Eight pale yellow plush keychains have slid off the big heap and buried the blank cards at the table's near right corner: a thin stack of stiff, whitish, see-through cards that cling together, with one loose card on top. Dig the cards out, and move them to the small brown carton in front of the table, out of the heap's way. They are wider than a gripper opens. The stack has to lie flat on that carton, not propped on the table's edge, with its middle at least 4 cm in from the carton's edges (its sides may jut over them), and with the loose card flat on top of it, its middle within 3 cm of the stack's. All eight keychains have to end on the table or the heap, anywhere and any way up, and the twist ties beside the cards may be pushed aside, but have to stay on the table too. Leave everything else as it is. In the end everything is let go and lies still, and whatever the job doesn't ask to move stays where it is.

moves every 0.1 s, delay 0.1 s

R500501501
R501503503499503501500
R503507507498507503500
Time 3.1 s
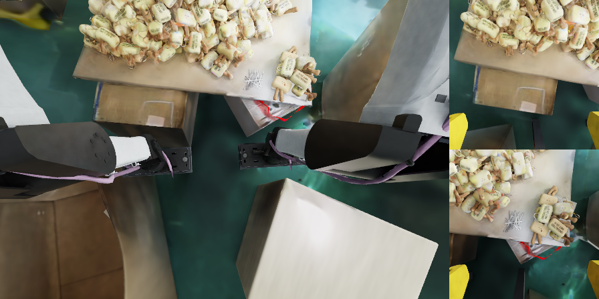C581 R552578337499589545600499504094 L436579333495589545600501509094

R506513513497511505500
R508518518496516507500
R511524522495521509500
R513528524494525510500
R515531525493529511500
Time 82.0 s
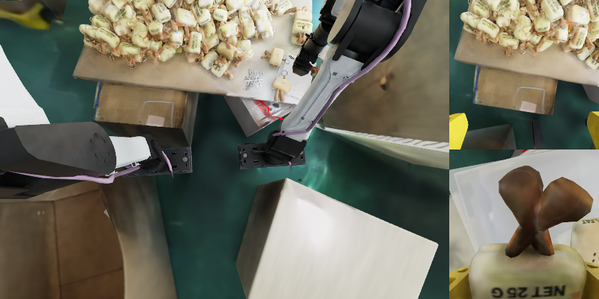C581 R578666359501600504458504409072 L436579333495589545600501509094

R479512528495482502500
R481513529495481502500
R483514529494481501500
R488515530496484501500
R490515530498488500500
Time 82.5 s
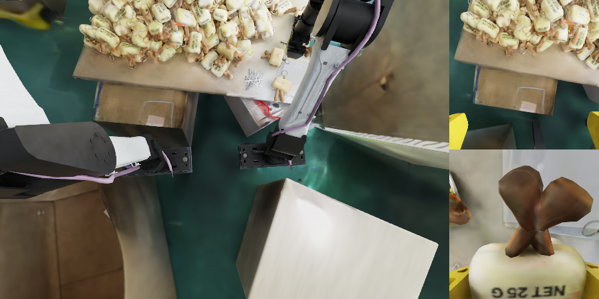C581 R571665376500600505478505402072 L436579333495589545600501509094

R495516530500491500500
R498516532501493500500
R501518535502494499500
R501519535502494499500
R501524535502494499500
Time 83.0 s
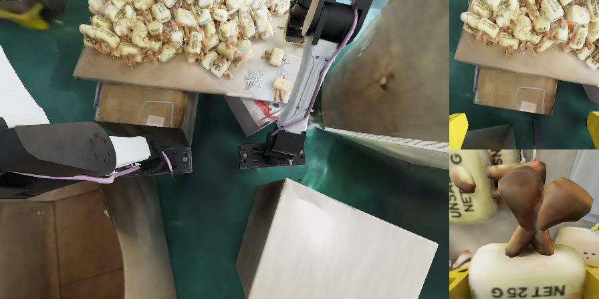C581 R571664393502599512487512402072 L436579333495589545600501509094

R502529533502493499500
R502538530503493499500
R502545526503493499500
R500545514500495499500
R499541506499496500500
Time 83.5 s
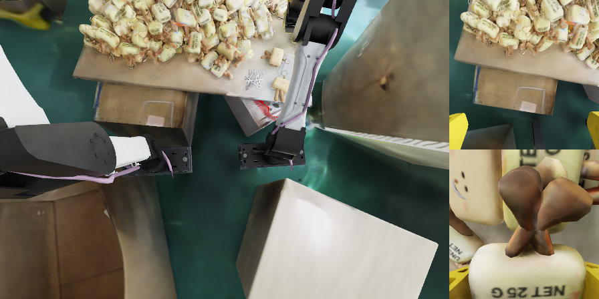C581 R572670407503598519493519402072 L436579333495589545600501509094

R498531501499497500500
R499523501
R500520502
R500521500
R499521499499498500522
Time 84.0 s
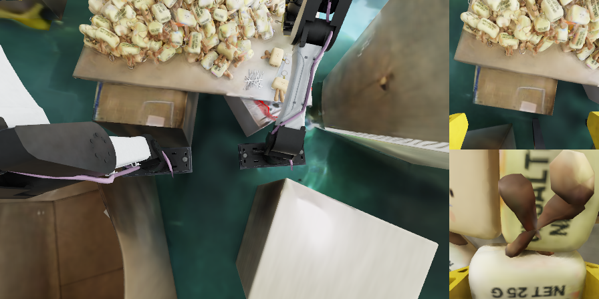C581 R572675408503598519494520402072 L436579333495589545600501509094

R499521498499498500522
R499521498499498500514
R499521498
R499520497498498500500
R499518496497498500500
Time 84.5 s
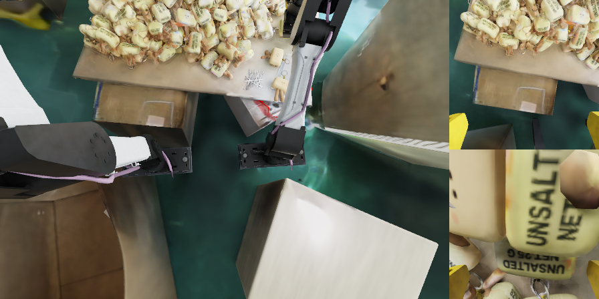C581 R572676409503598521494521402093 L436579333495589545600501509094

R498497493
R498474493
R498454492
R499436494504500500500
R500433491505493499500
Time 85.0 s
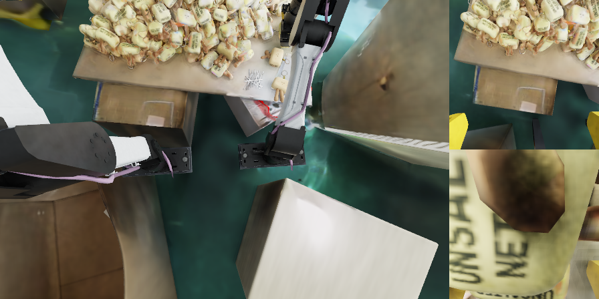C581 R571681403502599513496513401093 L436579333495589545600501509094

R500441485504485498500
R499458475502479498500
R498472470501475498500
R497477468501473499500
R500474472503472499500
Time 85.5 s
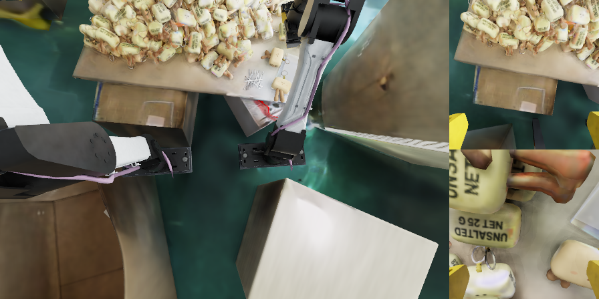C581 R568671390500600508517508402093 L436579333495589545600501509094

R502471475505472499500
R503469476505471499500
R502471475505471499500
R501474474504471499500
R500476472503471499500
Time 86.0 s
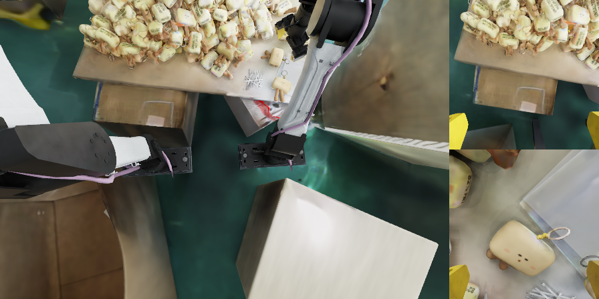C581 R567668374498600504550504413093 L436579333495589545600501509094

R500477471503471499500
R500477471503472499500
R501478470503472499500
R501479474503473499500
R502481478503476499500
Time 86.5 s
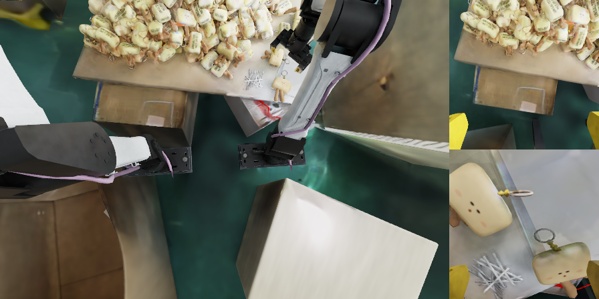C581 R565666358497600499577501436093 L436579333495589545600501509094

R502482483503480499500
R503483491504486499500
R504484494504489499500
R505484494504491499500
R504484493503492499500
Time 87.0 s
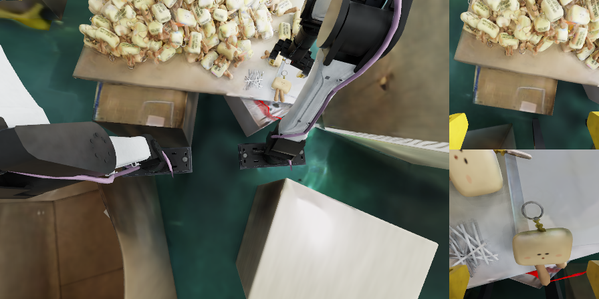C581 R564665351497600497589501455093 L436579333495589545600501509094

R504484493503493498500
R504484495503494498500
R504485495503494499500
R503485495503495499500
R503486496503496499500
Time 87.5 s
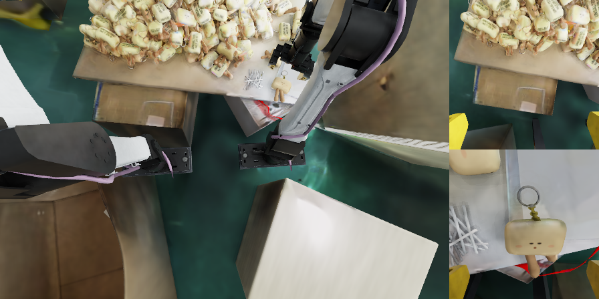C581 R564665347498600496593500464093 L436579333495589545600501509094

R504486499504498499500
R504486502504499499500
R504486503504500499500
R504486504504501499500
R504486504504501499500
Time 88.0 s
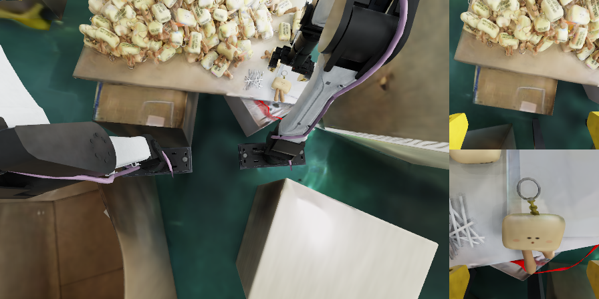C581 R564664345499600496595500468093 L436579333495589545600501509094

R504488503503501500500
R502493500
R500498498
R499500498
hold
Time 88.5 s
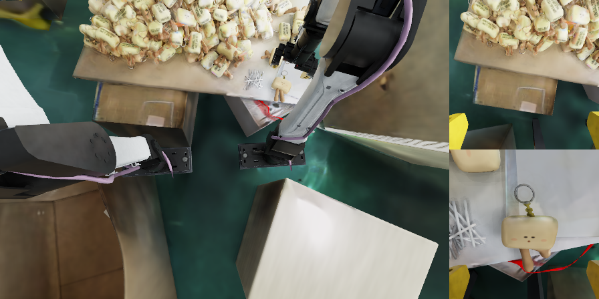C581 R565661346499600499594500467093 L436579333495589545600501509094

hold
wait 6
R500511498501502500500
R500523495501503500500
R499535492500504500500
R499542491499504500500
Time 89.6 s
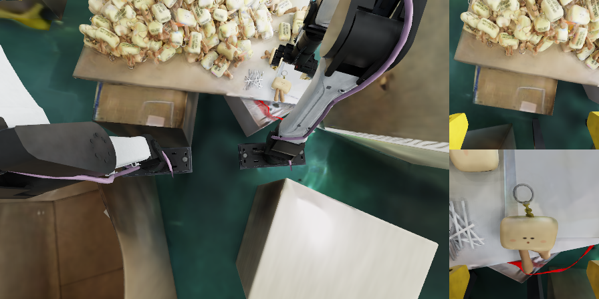C581 R565663345500600500594500467093 L436579333495589545600501509094

R498546493499503500500
R499546496500503500500
R500537500501503499500
R501530501501503499500
R501520500
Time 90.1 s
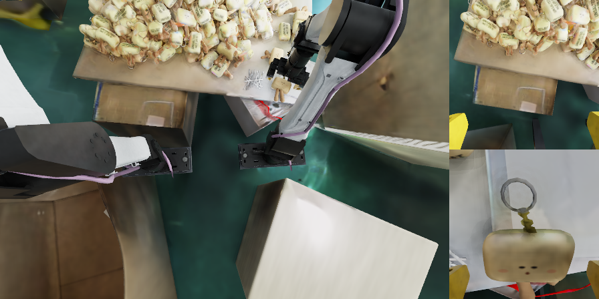C581 R565677343499600498594500466093 L436579333495589545600501509094

R500515498
R499512495
R498511493
R498511492498502501500
R497511491497502501500
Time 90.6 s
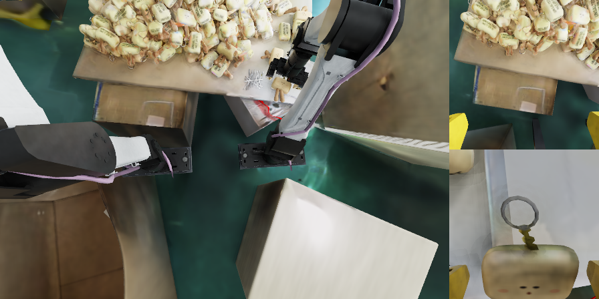C581 R565679345500600501594500466093 L436579333495589545600501509094

R497511490497502501500
R497509491497502501500
R498505494498501500467
R500501499500501500467
R500500500500500500483
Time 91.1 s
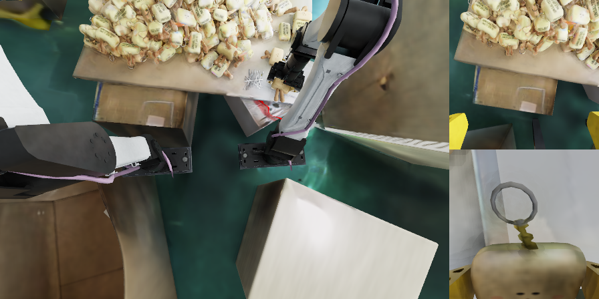C581 R565682343499600498593500464075 L436579333495589545600501509094

R500500500500500500490
R500500500500500500490
R500500500500500500490
R500487500
R500475500
R500463501
R501453503
R501461505
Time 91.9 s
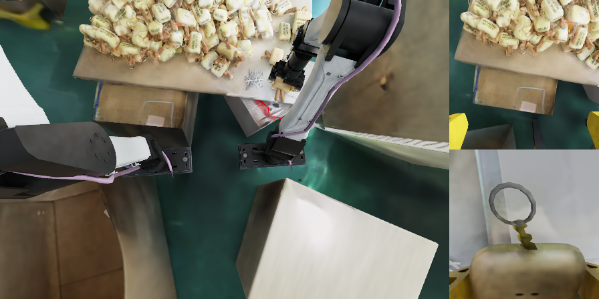C581 R564677342499600497593500464071 L436579333495589545600501509094

R501474505
R501486503
R501490502
R501490505
R502490506
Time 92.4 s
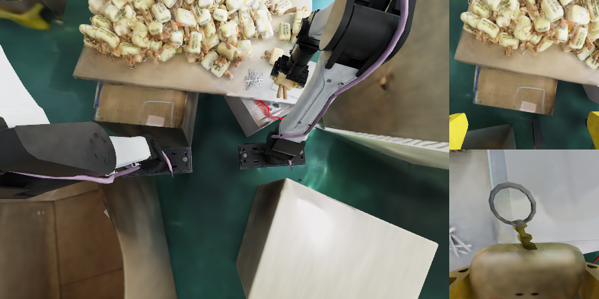C581 R564672341499600497593500464071 L436579333495589545600501509094

R502491507
R502492507
R501495505
R500498502
hold
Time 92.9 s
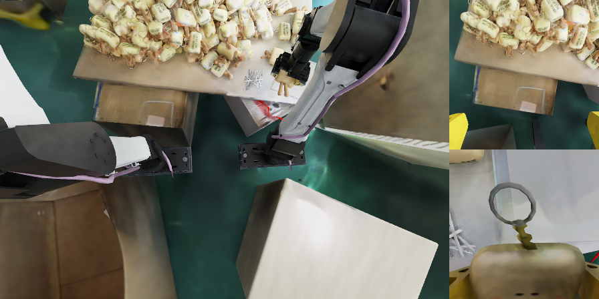C581 R565669343499600499593500464071 L436579333495589545600501509094

R496500506500508500506
R492500513500516500500
R489501519500523500500
R487504520499527500500
R485509516497529501500
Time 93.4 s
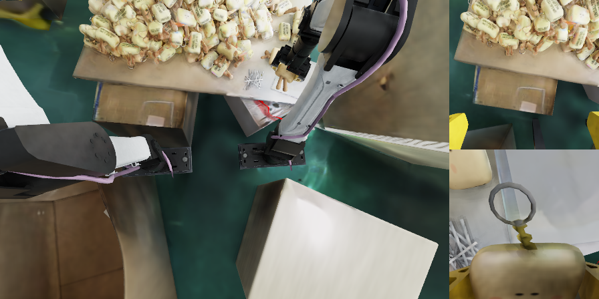C581 R564667349500600502587501451072 L436579333495589545600501509094

R485512512495531502500
R485512511495531502500
R485512512496531502500
R485512512496531501500
R484512512496531501500
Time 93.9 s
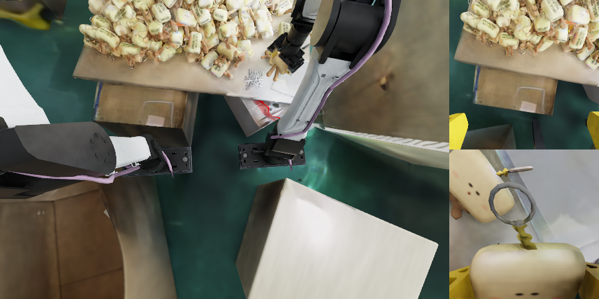C581 R559666357500600503565502424072 L436579333495589545600501509094

R484512513496531502500
R485512513496531502500
R485513512495531502500
R485514511495531502500
R484515510495531502500
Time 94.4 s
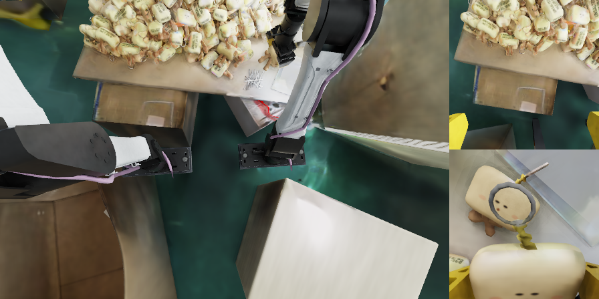C581 R555666366500600504533503406072 L436579333495589545600501509094

R484515510495531501500
R486518509495531501500
R487522509495530501500
R488535507494527501500
R489546507494524501500
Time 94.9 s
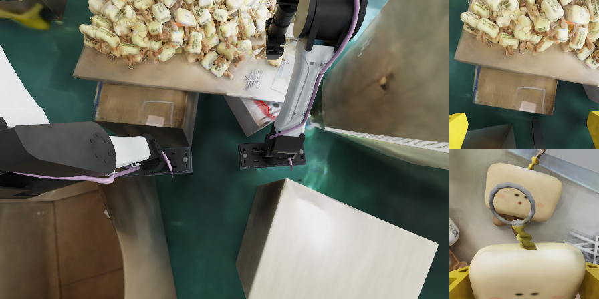C581 R550667374499600504498504400072 L436579333495589545600501509094

R492545501494517501500
R494539497496510500500
R496526496498505500500
R497519498
R497518496
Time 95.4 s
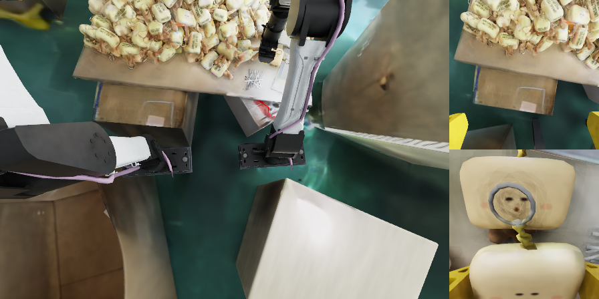C581 R548677377499600502481501402072 L436579333495589545600501509094

R496519493496500500500
R497518492496500500523
R497518491496500500523
R497518492496500500514
R497518492496499500500
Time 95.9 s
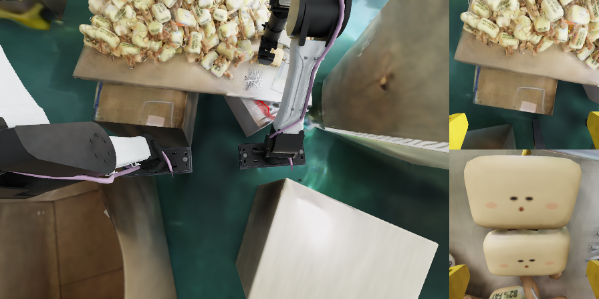C581 R548677377499600502480502402093 L436579333495589545600501509094

R497516492496499500500
R498509495
R499489498
R500473500
R501460500
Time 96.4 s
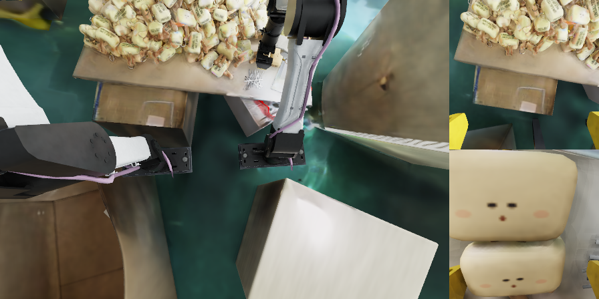C581 R547681375499600498480498402093 L436579333495589545600501509094

R501448502
R510444501501499500500
R519447497499499500500
R529457489496498501500
R537466483493497501500
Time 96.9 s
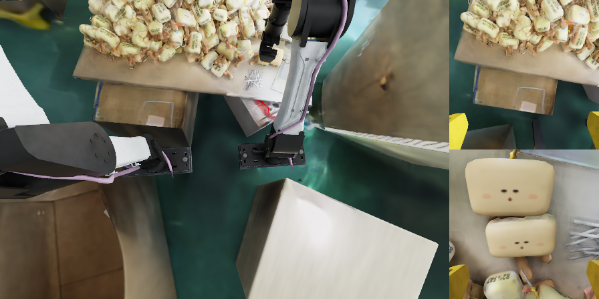C581 R549669375499600497480497402093 L436579333495589545600501509094

R540470480492496501500
R538469480493494502500
R536468481493493502500
R536468481493493501500
R525472486495494501500
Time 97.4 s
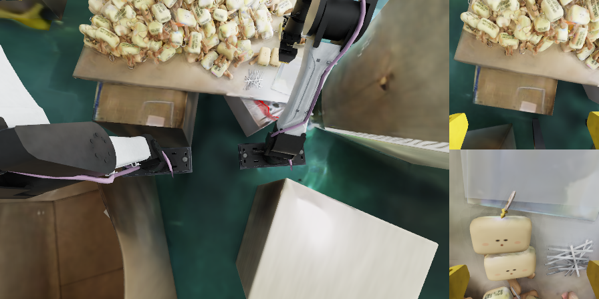C581 R564663369496599487481486403093 L436579333495589545600501509094

R524475485495494500500
R523478484494494500500
R524478485494495499500
R520481488496496499500
R518485487495496499500
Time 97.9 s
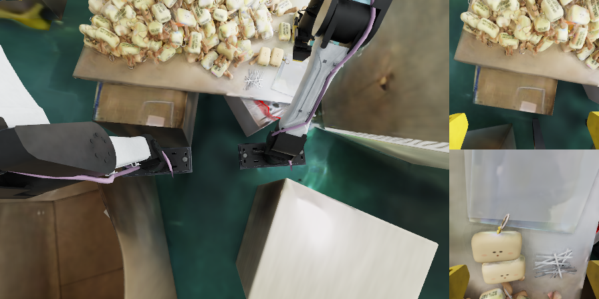C581 R572658366495598483485482403093 L436579333495589545600501509094

R515487487495496499500
R516487489495496499500
R516489489496497499500
R515491488495497499500
R514493487495497500500
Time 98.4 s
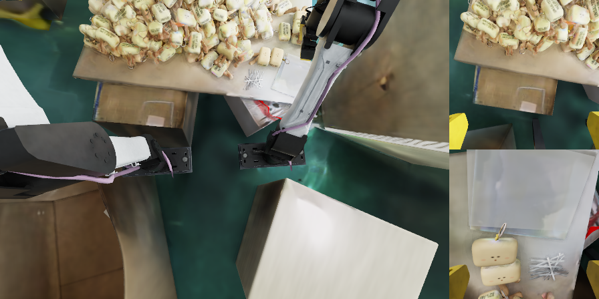C581 R576655364495598480487480403093 L436579333495589545600501509094

R513493488495497500500
R512494489495498500500
R510496490495498499500
R507497491496498499500
R506497491496498499500
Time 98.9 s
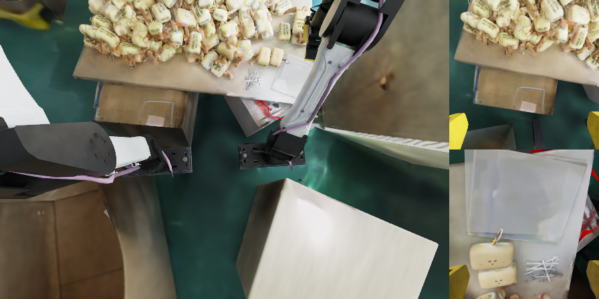C581 R579653363495598479488478403093 L436579333495589545600501509094

R505497492497498500500
R505497492497498500500
R505498494497499499500
R504498496
R502499498
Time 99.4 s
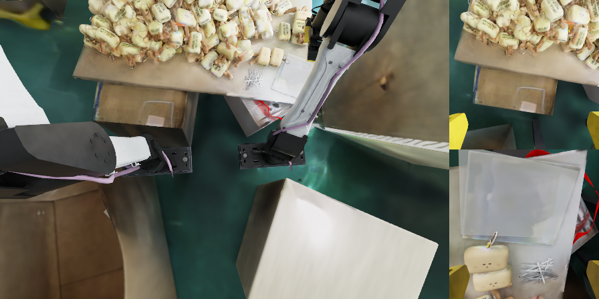C581 R580653361496597476489476404093 L436579333495589545600501509094

hold
hold
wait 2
R500511506
R501521512
R501530518
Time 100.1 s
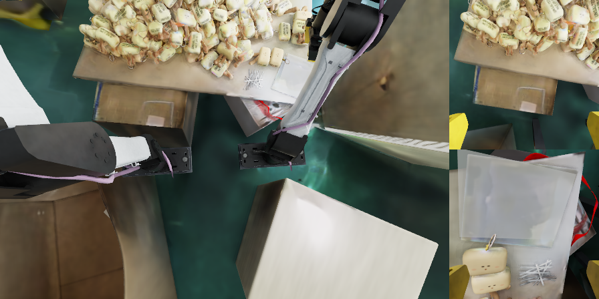C581 R580654361496597475489474404093 L436579333495589545600501509094

R501533521
R500532523
R501530523504500499500
R499531521504500499500
R498533519503500499500
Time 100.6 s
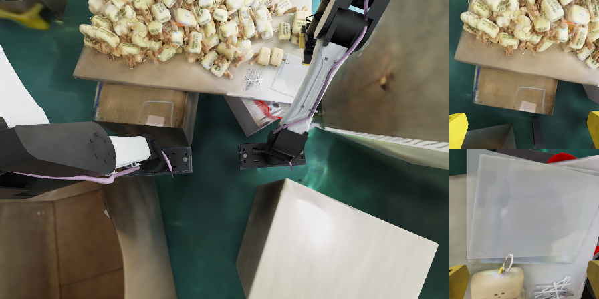C581 R582667366495596473490472404093 L436579333495589545600501509094

R497535515503501500500
R497536513503501500500
R497528510504501499500
R497520510504501499500
R497512510504501499500
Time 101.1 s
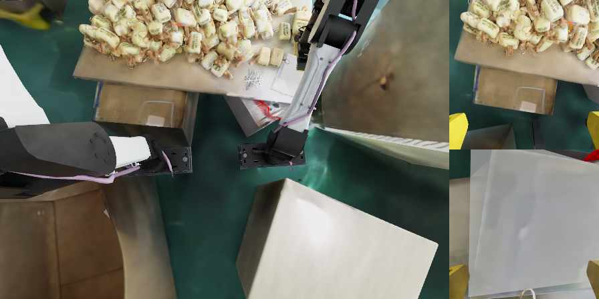C581 R582680368495596472490472405093 L436579333495589545600501509094

R496511506503501500500
R495509503
R495506501
R494505498
R494505496
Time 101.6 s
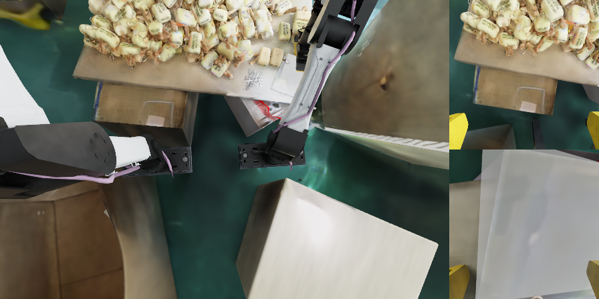C581 R583682369496596474490474404093 L436579333495589545600501509094

R494505492
R493505488
R493504485
R492504482
R491503480
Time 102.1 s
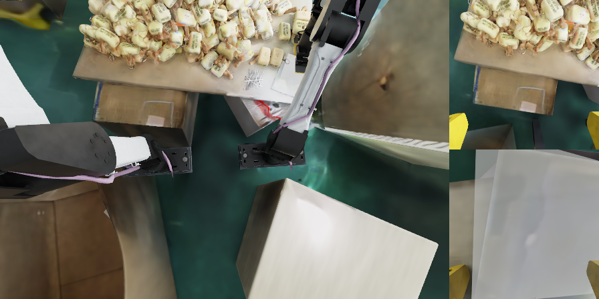C581 R582683368497597478490478403093 L436579333495589545600501509094

R491503478497501502500
R492503477497501502500
R493503477497501502500
R493502475496501502500
R493502474495500502500
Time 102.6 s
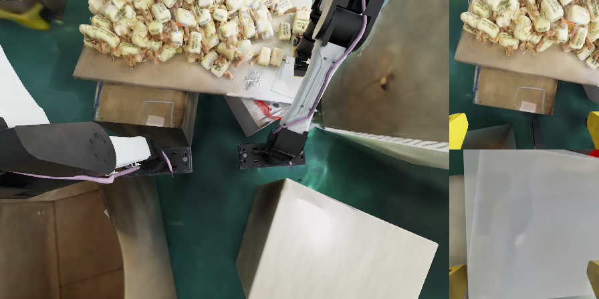C581 R581683365498598480489479403094 L436579333495589545600501509094

R493502473495500502500
R494502472495500502500
R494502471495500502500
R494502471495500502500
R494501472495500502500
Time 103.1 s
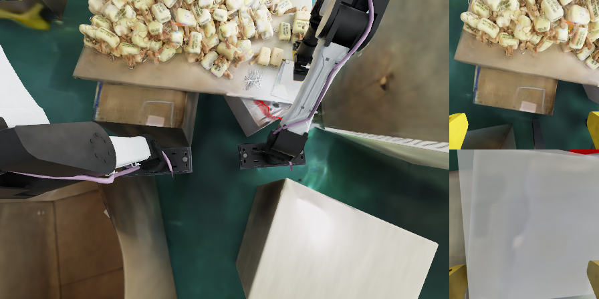C581 R580683360498598480489480403094 L436579333495589545600501509094

R494501472495500502500
R494501471495500502500
R494501471495500502500
R494501471495501502500
R495501472495500502500
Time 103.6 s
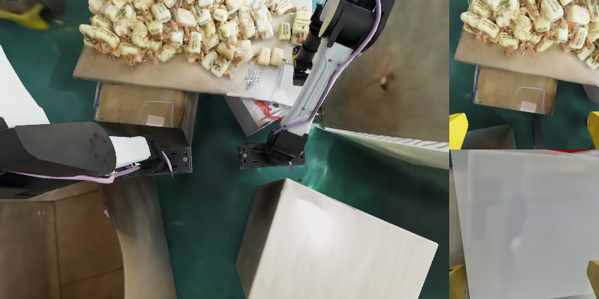C581 R580683355498598480489480403094 L436579333495589545600501509094

R495501473495500502500
R495500473495500502500
R495499476494500502500
R495498477494500502500
R495496481495500502500
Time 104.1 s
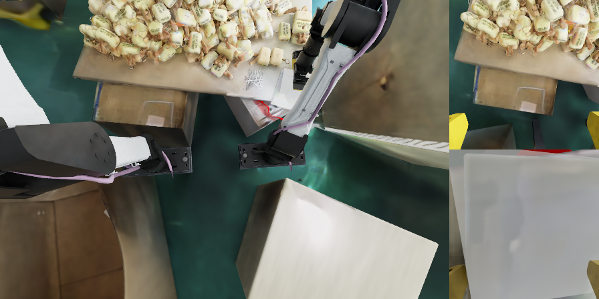C581 R579683351497598480489480403094 L436579333495589545600501509094

R495495482495500502500
R495492486495500501500
R496488490495501501500
R496477494495501501500
R498467501497500501500
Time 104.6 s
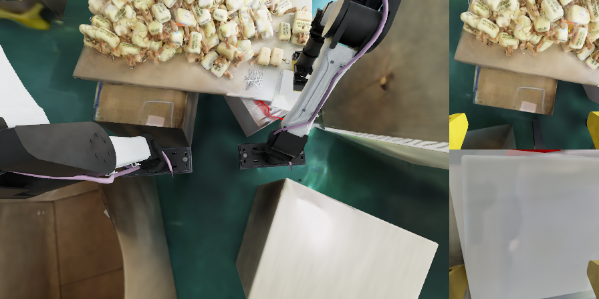C581 R579682349496597477490477403094 L436579333495589545600501509094

R499457504
R499449505
R499456504
R499468504
R499481503
